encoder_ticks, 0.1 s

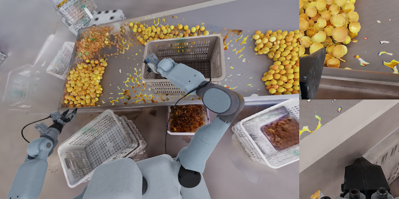R joints -109 -51 66 87 123 -21 -5, 699 -166 621, 66 38 -65, 50 -86 0, 0. L joints 42 44 -8 -113 -124 21 8, 514 403 718, 82 -14 -56, -17 -98 0, 65. Camera 90 -238 1429, 39 14 -91, -25 -94 -25
810,1471,2795,3039,3444,1809,1994,0,2531,2545,1959,760,633,2292,2135,65

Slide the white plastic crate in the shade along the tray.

790,1427,2820,3030,3470,1815,2013,0,2531,2545,1959,760,633,2292,2135,66
